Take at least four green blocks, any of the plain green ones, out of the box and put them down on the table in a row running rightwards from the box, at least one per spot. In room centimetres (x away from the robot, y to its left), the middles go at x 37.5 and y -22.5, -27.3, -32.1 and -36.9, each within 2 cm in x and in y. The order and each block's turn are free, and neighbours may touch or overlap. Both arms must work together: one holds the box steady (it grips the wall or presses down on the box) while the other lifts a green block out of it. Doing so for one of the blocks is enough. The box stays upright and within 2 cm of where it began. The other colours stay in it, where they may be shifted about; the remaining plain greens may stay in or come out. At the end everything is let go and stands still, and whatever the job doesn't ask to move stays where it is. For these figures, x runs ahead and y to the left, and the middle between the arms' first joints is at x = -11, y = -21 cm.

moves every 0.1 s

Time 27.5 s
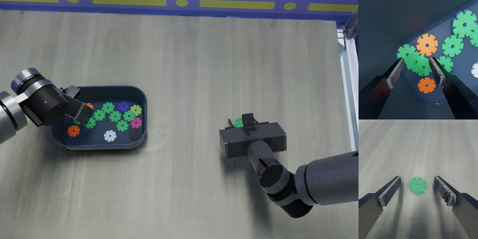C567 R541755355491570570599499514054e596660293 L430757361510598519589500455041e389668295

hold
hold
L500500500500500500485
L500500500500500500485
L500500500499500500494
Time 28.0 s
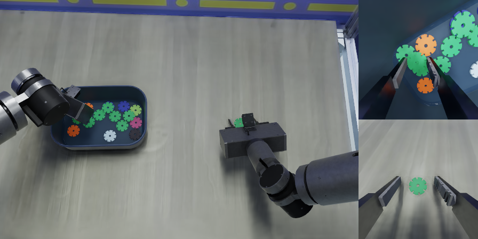C567 R541755355491570570599499514054e596660293 L430757361510598518589499454032e389668295

L500500500500500500495
L500500500500500500495
L499501499500500500505
L500500500
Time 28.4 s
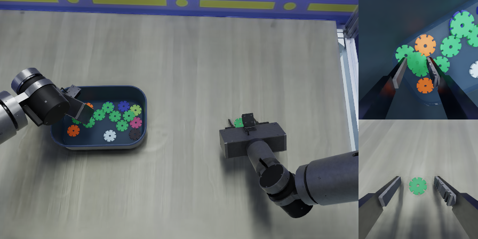C567 R541755355491570570599499514054e596660294 L431757361510598518589499454032e389668295

hold
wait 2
R499491500 L501490500
R498482499 L502480500
R490472493 L508465497499501498500
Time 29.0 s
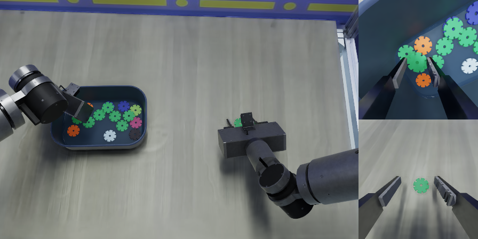C567 R539750353490571570599500514054e596658295 L432751361511598518589499454032e388668295

R480465487 L513452495498501496500
R466471478500495500500 L527455487495502492500
R456480471500489500500 L540463480493503487500
R452483469500478500500e488482508 L550477475492503484500
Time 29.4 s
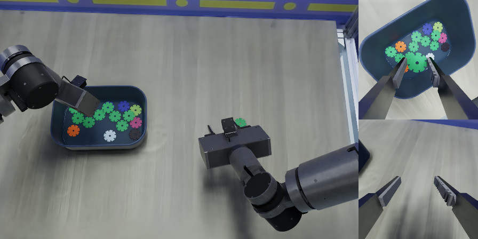C567 R523739344481571568596500527054e592653298 L445734354525596509586482452032e386666296

R451484468500469500500e495475512 L555490470491503483500
R454484470500466500500 L558495468491503482500
R455485470500465500500 L558495469491503482500
R459487473500471500500 L556496470492503484500
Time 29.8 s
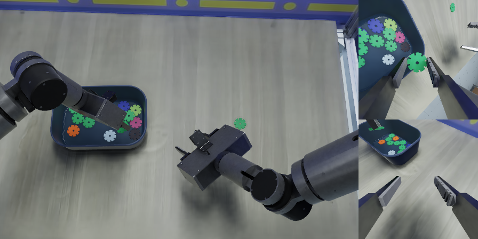C567 R502732331451571551572500569054e591643302 L469731340549587494575454453032e393670293

R462489476500476500500 L555496470493503486500
R468495484500483501500 L548498473495502491500
R476501492500490501500 L541500477497501495500
R487503496500495500500e490499498 L529501483
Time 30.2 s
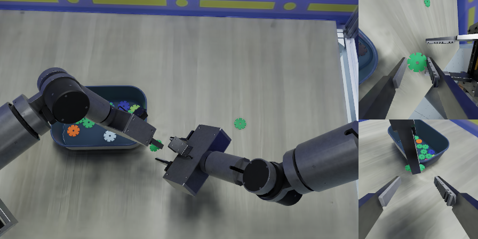C567 R490731326441571539555500583054e587641302 L488730329559580487568442455032e401672290

R495502499e495498500 L519500488e502499502
L510500494e497497504
hold
hold
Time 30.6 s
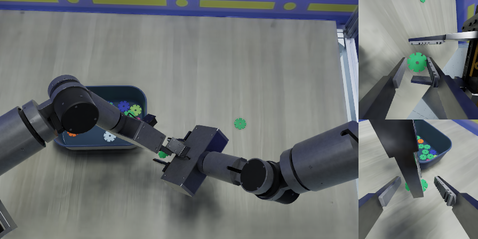C567 R490731326441571539554500584054e586641302 L491730326559580487568442454032e402672290

hold
R501501499500499500471
R502502498500499500471
R501501499500500500490
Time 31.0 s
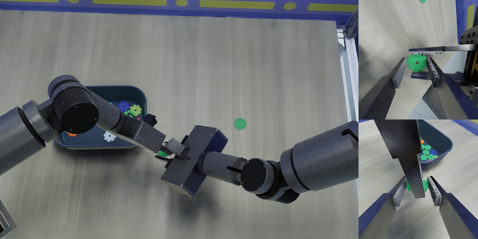C567 R489731326440570538554500584031e586641302 L491730326559580487568442455032e402672290

R500500500500501500494
R500500500500500500494
R500500500500500500494
R500500500500500500504 L500500500500500500514
L499500500500500500508
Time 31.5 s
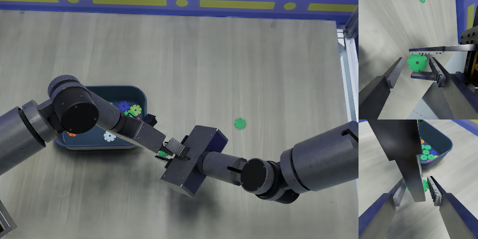C567 R489731326440570538554500584031e586641302 L491731326559580487568442454041e402672290

hold
hold
hold
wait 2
L493493502
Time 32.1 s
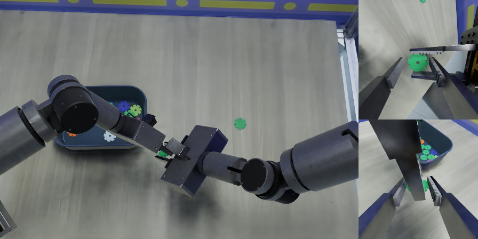C567 R489731326440570538554500584031e587641302 L491730326559580487568442454040e401672291

L486486504
R511500503500502500500 L471493511502502504500
R521501507 L460502518504505508500
R534506522500513500500 L452511524507509514500
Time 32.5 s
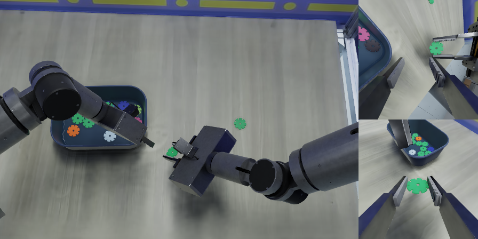C567 R496732328442571541558500581031e590642302 L477729332551585487569450448040e395668295

R544511535500523500500 L445517528509512519500
R548514542500530499500 L443518529510513521500
R549516546500535499500 L443517529511513522500
R545519542500531500500 L448522527510512520500
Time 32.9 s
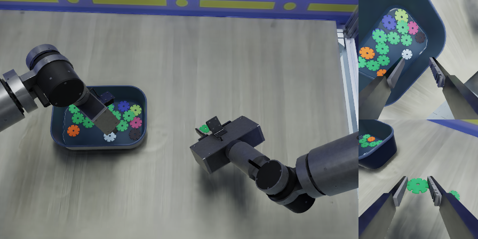C567 R517738345467571562588500548031e594647301 L454737345521598495568482429040e395661301

R543523539500526500500 L450528527509512519500
R528531526500514500500 L464532520506508513500e515503497
R513537512500504500500e490519488 L477535513503504507500e519507494
R506530505e489515490 L489529506501501503500
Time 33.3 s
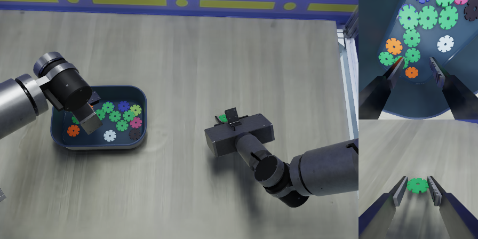C567 R529751356480570568596499530031e592655296 L439751353504600502561499421040e400660301

R501520501 L496521503
R500510499 L500510502
R499502499
hold
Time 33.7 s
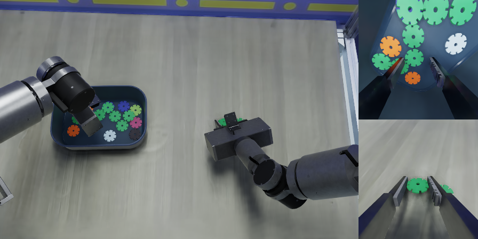C567 R529755355479571568595499530031e590658294 L439756353504600502562499421040e403660301

hold
hold
hold
R500500500500500500523
R500500500500500500523
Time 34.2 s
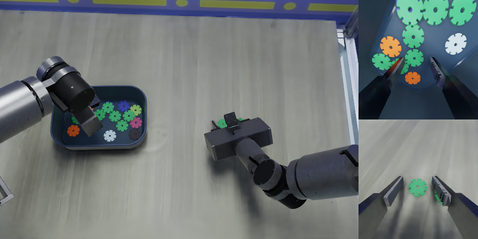C567 R529755355479571568595499530050e590658294 L439756353504600502561499421040e403660301

R500500500500500500507
hold
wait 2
R500496500
R500493500
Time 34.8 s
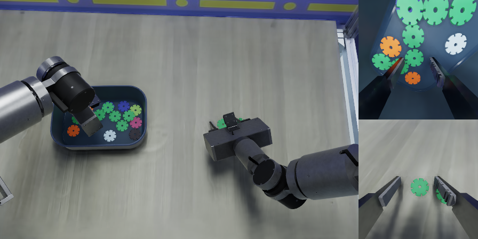C567 R528755354479571567595500531054e590656295 L439756353504600502561499421040e403660301

R501476501
R501460500
R494453499500496500500
R486452496500491499500
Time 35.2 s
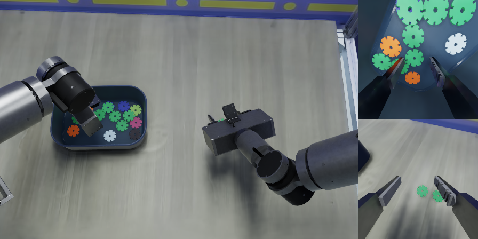C567 R525738353475571566594500535054e593646301 L439756353504600502561499421040e403660301

R467467489500487499500
R450484482499484500500e475480503
R440495475498480499500e467487499
R437499475499477499500
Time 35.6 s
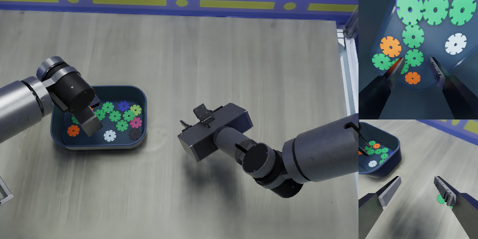C567 R504731347461572557581499558054e584638303 L439756353504600502561499421040e403660301

R438502474499478500500
R437502473498479499500
R444501476498483499500
R451500479499487500500
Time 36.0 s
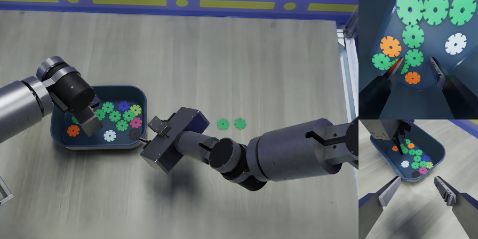C567 R479732338447574542561499579054e570638299 L439756353504600502561499421040e403660301

R465500485500492500500
R476500489499496500500
R488501495
R496500497
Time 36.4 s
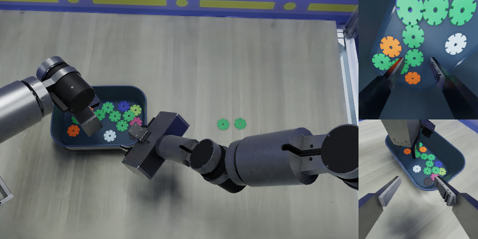C567 R470732334445574538557500582054e562638295 L439756353504600502561499421040e403660301

hold
hold
hold
hold
R500505500500500500460
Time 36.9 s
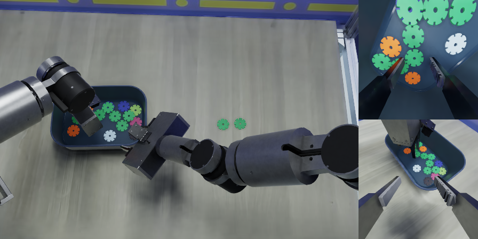C567 R470733334445574538557500582043e562639294 L439756353504600502561499421040e403660301

R500509500500500500460
R501512500500500500467
R501513500500500500482
R500510499
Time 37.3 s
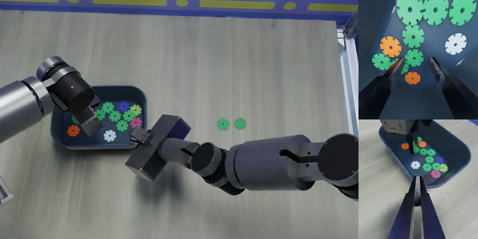C567 R471738335446575538557499582000e562643293 L439756353504600502561499421040e403660301

R500508499
R500505499
R500502499
R500501500
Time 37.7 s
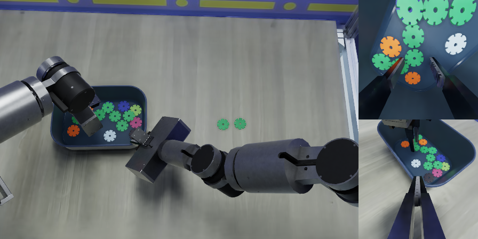C567 R471740334445575538557500582000e562645292 L439756353504600502561499421040e403660301

R500502500
hold
R500501500
R500502500e503507499
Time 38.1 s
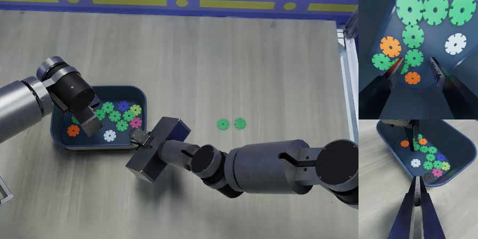C567 R471740334445574538556499583000e562646291 L439756353504600502561499421040e403660301

R500502500e503507499
R500502500
R500502500
hold
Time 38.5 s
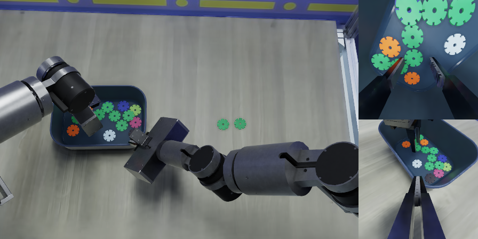C567 R470740334445574538556500583000e562648291 L439756353504600502561499421040e403660301

hold
hold
hold
L499501501501495499470
R501500500 L498502502502490498470
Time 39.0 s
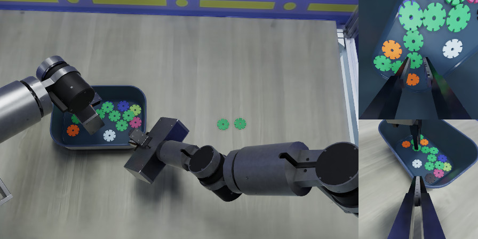C567 R470740334445574538556500583000e562648291 L440755354505600504565500424017e402661301

L497503502503489498490
L497503502503489497500
L498503501501494498500
L499503500
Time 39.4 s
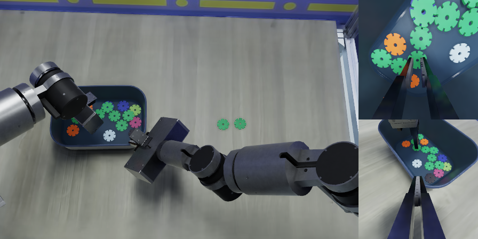C567 R470740334445574538556500583000e562648291 L438757355507599507574500433012e398664299

L500503500
L500503500
L500502500
L500502500
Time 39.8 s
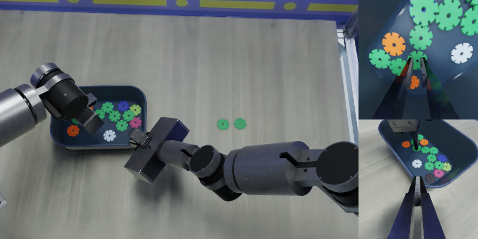C567 R470740334445574538556500583000e562648291 L438758355507599507574499433011e398664298

Re504506500 L502503494
Re504506500 L503502488
L502502486
L502502486e497514487
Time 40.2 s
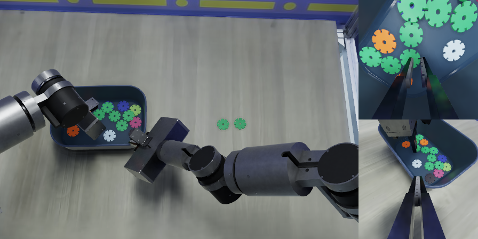C567 R470740334445574538556500583000e563649291 L440758351508599508574499432011e396667296

L503501485e498515486
L503501486
L495490490498510502500
L486479494496520505500
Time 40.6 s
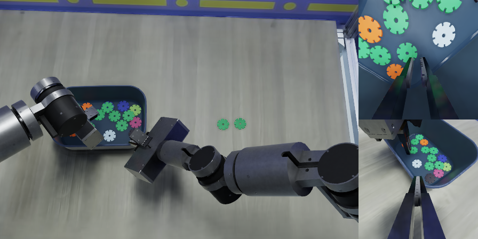C567 R470740334445574538556500583000e563649291 L438755345506600505566499425011e394671293

L492489499497512503500
L499502501
L500503500e505503497
Le504504496
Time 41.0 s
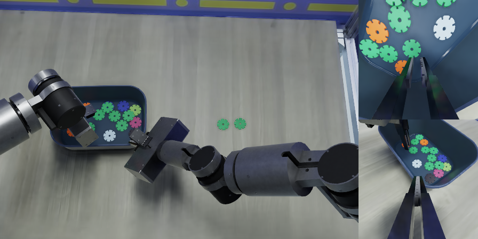C567 R470740334445574538556500583000e563649291 L437754346504600503561500421011e394669294

hold
hold
hold
L501501503501509499530
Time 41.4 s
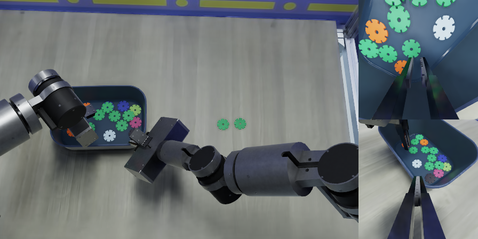C567 R470740334445574538556500583000e563649291 L437754346505600503559499419021e394669294

L502503505501518498530
L502503506501522498511
L503503508501525498500
L503503507501523498500
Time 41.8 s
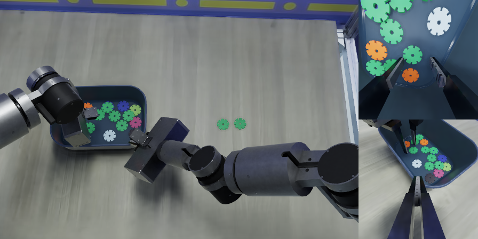C567 R470740334445574538556500583000e563649291 L438756348508600502527499404042e395666297

L502502506501520498500
L501502503501510499500
L501503501
L500503500
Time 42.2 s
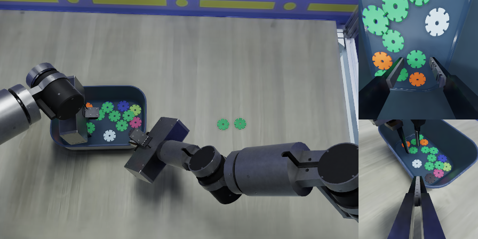C567 R470740334445574538556500583000e563649291 L439756350510599502514500401042e395665298

hold
hold
hold
L501501500
L501502500
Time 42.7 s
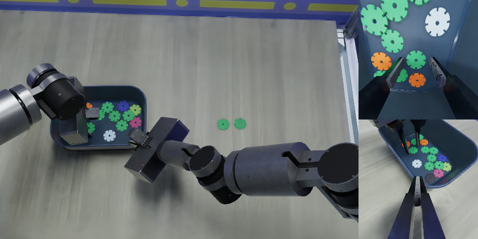C567 R470740334445574538556500583000e563649291 L439757350510599502514500401042e396665298

L500502500
L500502500
L500502500
L500503500
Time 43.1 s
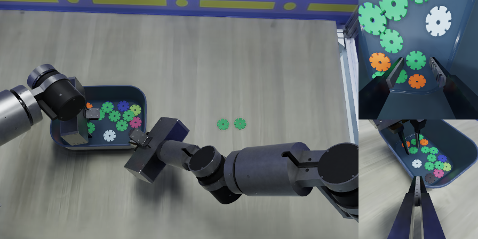C567 R470740334445574538556500583000e563649291 L439758350510599502514500401042e396665298

hold
hold
hold
hold
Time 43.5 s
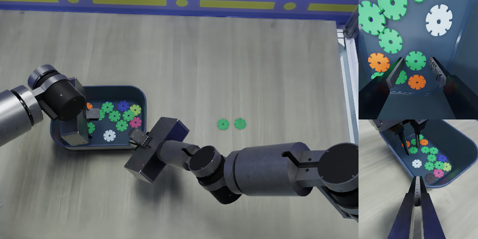C567 R470740334445574538556500583000e563649291 L439758350510599502514500401042e396664298

L500500500499500500485
L500500500499500500485
L501499501500500499494
L500500500500500500495
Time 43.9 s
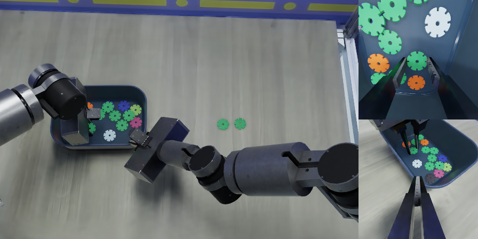C567 R470740334445574538556500583000e563649291 L439758350511599501514500401031e397664298

L500500500500500500495
L501500500500500500495
L500500500500500500505
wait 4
R500494500501500500540 L499489500
R500488500501500500540 L500478500
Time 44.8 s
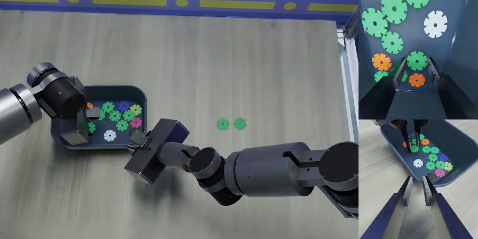C567 R470739333445574538556500583028e564648292 L440755350511599501514500401031e396664299

R502481501501499501537 L504461498496494498500
R504477500500499501514 L509447496493489495500
R512482498501499501500 L527452490488481491500
R519489495 L543464483484474489500
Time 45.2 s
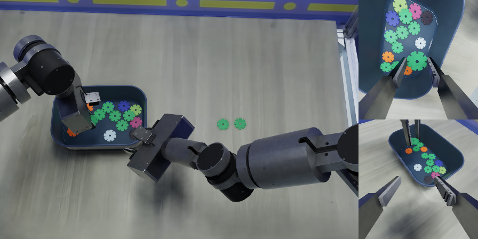C567 R473731332443573537555500584054e571643297 L447736346521597490536483408031e395661301

R527496492501499501500 L554478479482471488500
R531500491502499502500e540511509 L557490478481470487500
R529502492 L561494477482470487500
R525503492501499501500 L561495476483472488500
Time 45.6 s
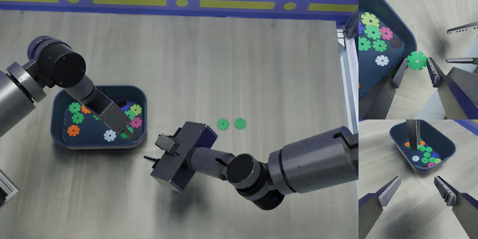C567 R485731327441571538554500584054e585646300 L472731336544587479566452442031e403663298

R518502494 L555497476488481491500
R513501497 L545498478493489495500e508509491
R506500498 L533499483497494497500e502503498
L521501488
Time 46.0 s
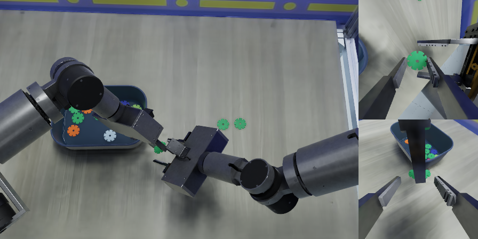C567 R490732326441571538553499585054e590647301 L489730327554581479570442458031e407667294

L510501494
L503500498
hold
hold
hold
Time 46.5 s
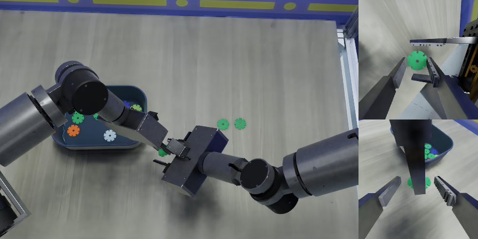C567 R490732326441571538553499585054e590647301 L491730326554581478570442458031e408667294

R500498501500500500471
R499496502500500500471
R499498502500500500490
R500499501500500500494
